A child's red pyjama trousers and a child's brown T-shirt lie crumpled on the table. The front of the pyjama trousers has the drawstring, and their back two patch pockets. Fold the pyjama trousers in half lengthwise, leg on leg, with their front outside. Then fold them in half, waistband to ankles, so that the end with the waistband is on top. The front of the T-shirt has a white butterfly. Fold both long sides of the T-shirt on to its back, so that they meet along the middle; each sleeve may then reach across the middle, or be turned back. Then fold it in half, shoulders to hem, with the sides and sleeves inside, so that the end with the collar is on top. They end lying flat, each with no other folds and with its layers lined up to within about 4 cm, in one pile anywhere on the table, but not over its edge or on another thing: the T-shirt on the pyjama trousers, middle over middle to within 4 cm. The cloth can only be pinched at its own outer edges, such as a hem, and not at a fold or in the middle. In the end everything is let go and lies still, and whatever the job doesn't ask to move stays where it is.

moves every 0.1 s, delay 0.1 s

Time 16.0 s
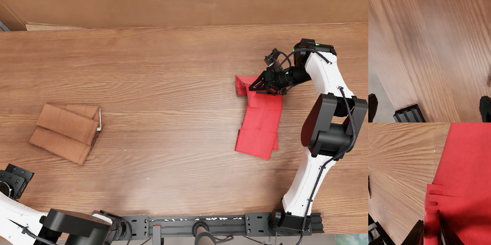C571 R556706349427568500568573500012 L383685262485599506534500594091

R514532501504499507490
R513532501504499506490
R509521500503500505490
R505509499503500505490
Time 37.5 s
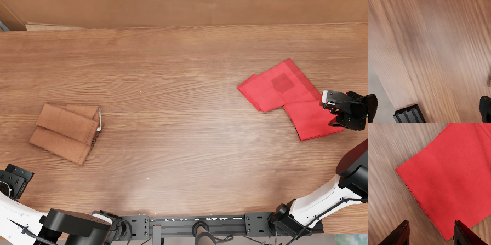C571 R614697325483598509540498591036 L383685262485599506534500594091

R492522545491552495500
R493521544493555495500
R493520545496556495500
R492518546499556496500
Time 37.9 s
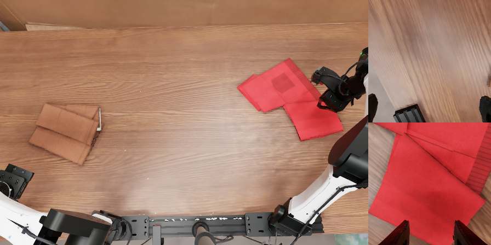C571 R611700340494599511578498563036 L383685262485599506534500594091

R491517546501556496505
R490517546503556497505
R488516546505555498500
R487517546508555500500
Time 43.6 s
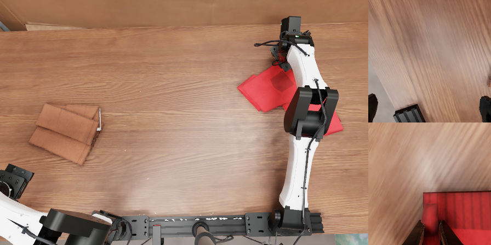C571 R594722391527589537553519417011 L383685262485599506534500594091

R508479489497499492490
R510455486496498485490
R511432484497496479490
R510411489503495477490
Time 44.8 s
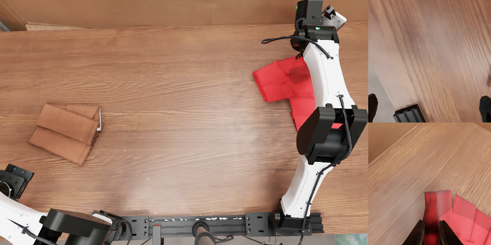C571 R605672375560566544565491425011 L383685262485599506534500594091

R512410470510492485490
R515413466511491487490
R518415464512491489490
R517418462512489491490
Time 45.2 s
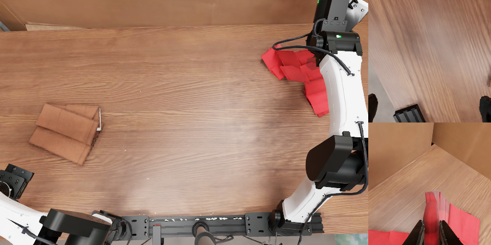C571 R611650367565553555569489429011 L383685262485599506534500594091

R513420462513487493490
R510423463513485495490
R508424463513484495490
R507426463513483496490
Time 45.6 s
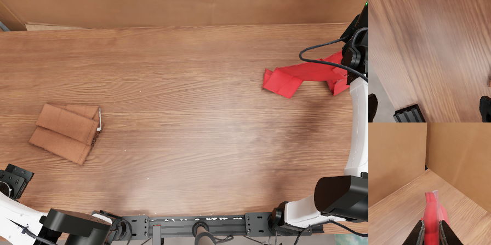C571 R619629355563542565574493433011 L383685262485599506534500594091

R506426463514481496490
R505425461515480497490
R502421458516478497490
R499419455518475497490
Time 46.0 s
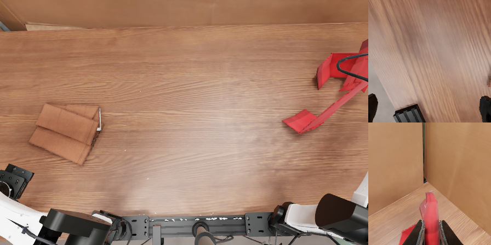C571 R630614342556536574580498440010 L383685262485599506534500594091

R496419453518473497490
R493422453518472497490
R489424455519470496490
R488430459519468496490
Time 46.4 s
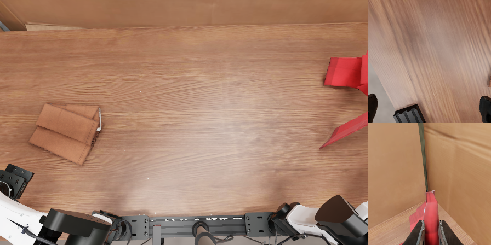C571 R641594323546522586587506452010 L383685262485599506534500594091

R489441461518467497490
R490449461519465498490
R489449458522465498490
R476464473515470502490
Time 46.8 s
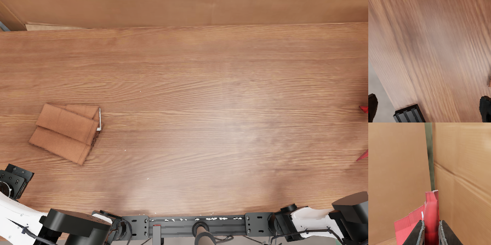C571 R652575307528496596596501472010 L383685262485599506534500594091

R467490490504476511490
R470501502499483512491
R477497503499490505491
R483496502500493502491
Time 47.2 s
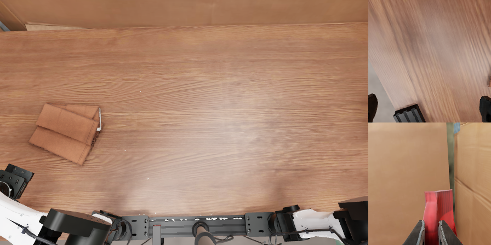C571 R647573304512494599599510488010 L383685262485599506534500594091

R485495501500495501491
R487494501500496500491
R490495501
R492494500
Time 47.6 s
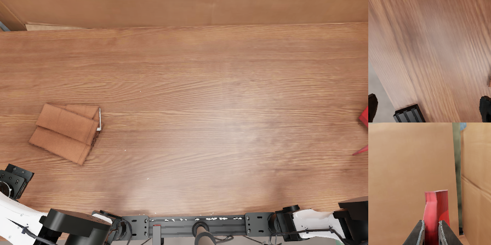C571 R645574305509495599599512492010 L383685262485599506534500594091

R494494499
R495495499
R497496500
R497497499
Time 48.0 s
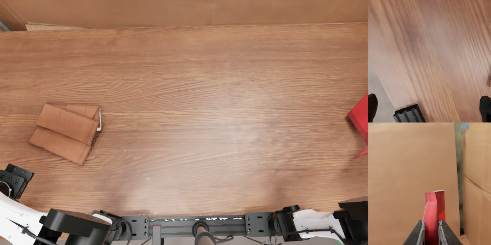C571 R644573305508495600599512492010 L383685262485599506534500594091

R498497499
R498499500
R498499500
R498499500
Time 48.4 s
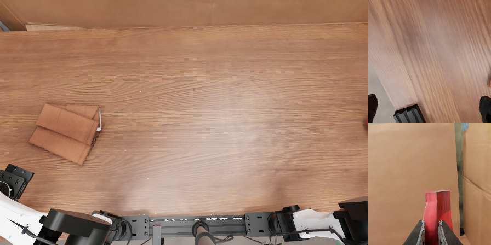C571 R644573304508495599599512492010 L383685262485599506534500594091

R498499500
R498499500
hold
hold
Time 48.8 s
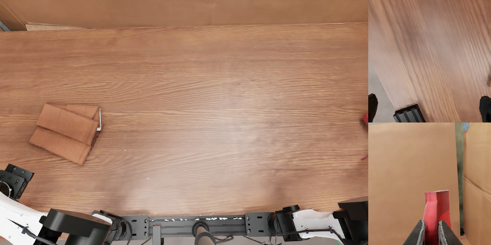C571 R643572304508494599599511492010 L383685262485599506534500594091

hold
hold
hold
hold
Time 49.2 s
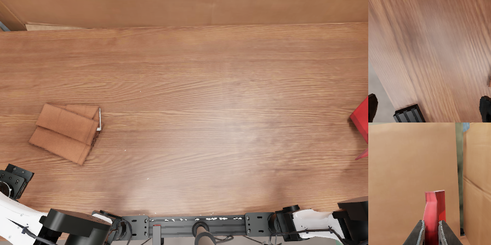C571 R643572304508494599599511492010 L383685262485599506534500594091

hold
hold
hold
hold
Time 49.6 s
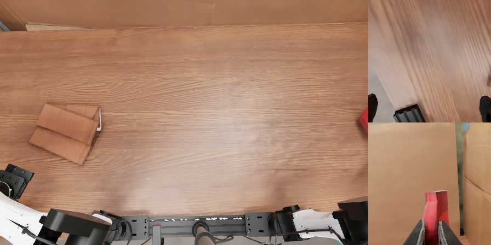C571 R643572304508494599599511492010 L383685262485599506534500594091

hold
hold
hold
hold
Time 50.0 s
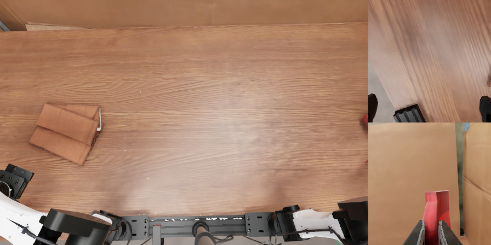C571 R643572304508494599599511492010 L383685262485599506534500594091

hold
hold
hold
hold
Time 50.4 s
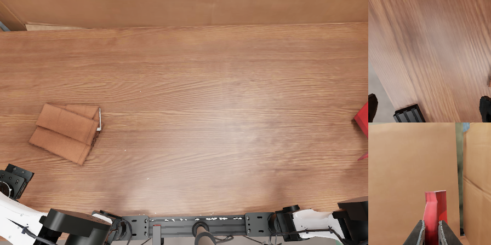C571 R643572304508494599599511492010 L383685262485599506534500594091

hold
hold
hold
hold
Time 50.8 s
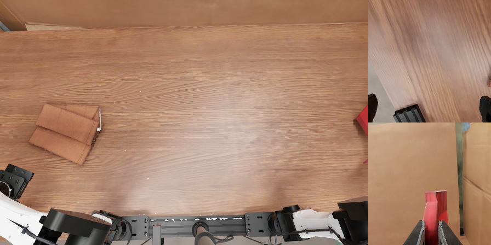C571 R643572304508494599599511492010 L383685262485599506534500594091

hold
hold
hold
hold
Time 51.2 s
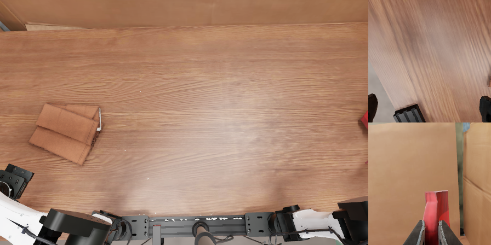C571 R643572304508494599599511492010 L383685262485599506534500594091

hold
hold
hold
hold
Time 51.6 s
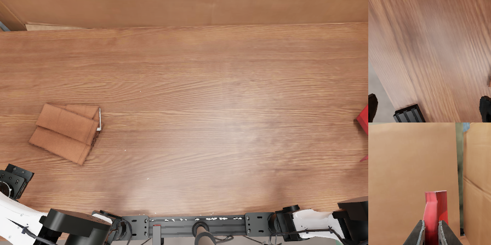C571 R643572304508494599599511492010 L383685262485599506534500594091

hold
hold
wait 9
R493512501496500501491
R486524503493500501491
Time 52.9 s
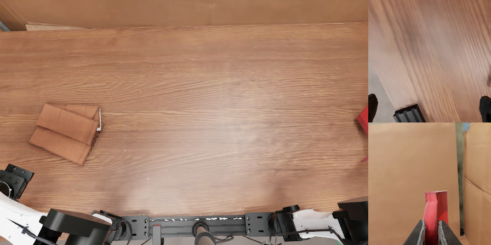C571 R643574305509496600599515492010 L383685262485599506534500594091

R472535506490498496491
R462540507488497491491
R457542508488496488491
R458543508489495486491
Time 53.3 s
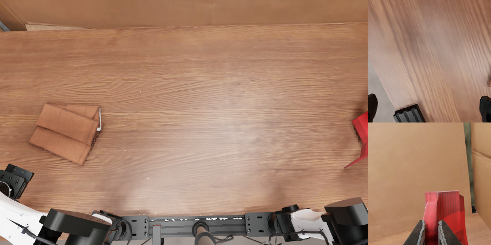C571 R632589307505511599598521493010 L383685262485599506534500594091

R457544509491495487491
R457544510493495488491
R454542510495496491491
R454540510496496492491
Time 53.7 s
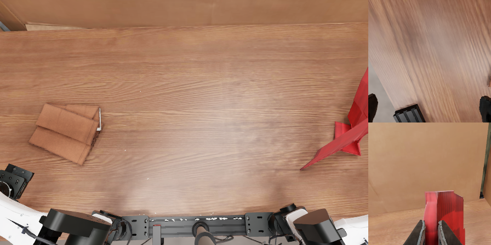C571 R612606311498520598599510500010 L383685262485599506534500594091

R454539511497497495491
R455539512497498496491
R456539512498500498491
R458539512498501500491
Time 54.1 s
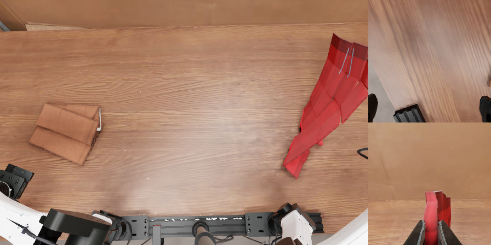C571 R594617315491522597600502509010 L383685262485599506534500594091

R459540512497502501491
R461540514497503501491
R463540515496504501491
R464540515496505501491
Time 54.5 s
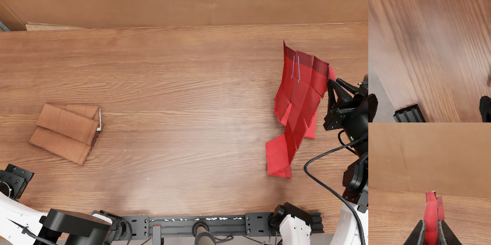C571 R574630319482524595598500518009 L383685262485599506534500594091

R465539515496506500491
R465539515497506500491
R466539516497506499491
R465539516496505499491
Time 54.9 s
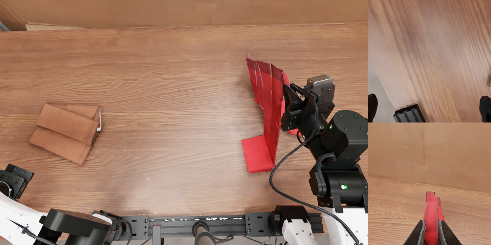C571 R555642322477527593597498525009 L383685262485599506534500594091

R464540517495504498491
R462541518495503498492
R461544517495502498492
R460546516495501498492
